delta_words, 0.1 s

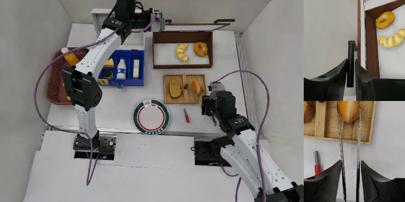R 291 750 225, -7 73 68, 99 -2 12, 35. L 54 525 545, 92 25 29, 2 72 -70, 11. Camera 839, 1 95 31, 100 -2 0

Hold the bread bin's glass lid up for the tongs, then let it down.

R right 3 up 36 near 9 tipnear 3 tipright 1 close 18 L right 0 tipaway 0 close 5
